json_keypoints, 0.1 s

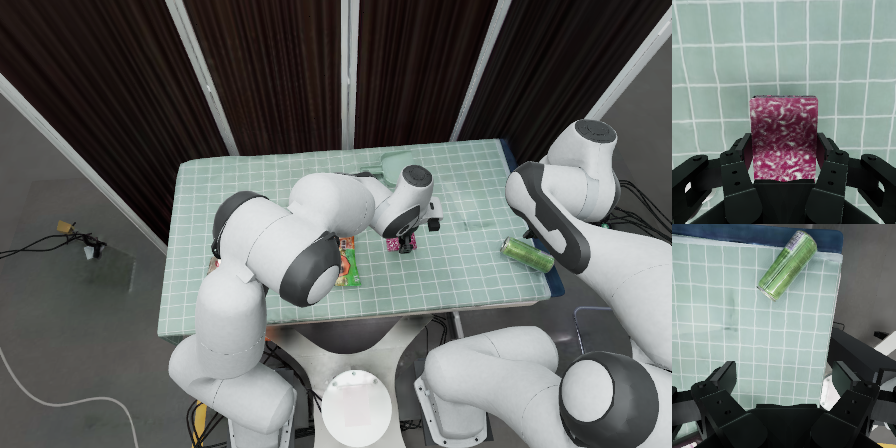R 338 -433 283, 0 0 -100, -100 -10 0, 85. L 394 -168 86, -2 -2 -100, -100 -1 2, 54. Camera -102 48 1158, 47 -2 -88, -7 -100 -1
{"right": {"points": [337.9, -433.1, 403.3, 390.0, -427.5, 283.2, 285.6, -437.7, 283.3]}, "left": {"points": [396.2, -166.3, 206.2, 357.4, -168.7, 86.8, 431.1, -168.2, 85.6]}}

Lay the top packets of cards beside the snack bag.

{"right": {"points": [337.7, -433.2, 403.3, 389.9, -427.4, 283.3, 285.4, -437.6, 283.3]}, "left": {"points": [402.6, -210.8, 192.4, 385.6, -210.4, 72.5, 419.5, -209.8, 72.4]}}
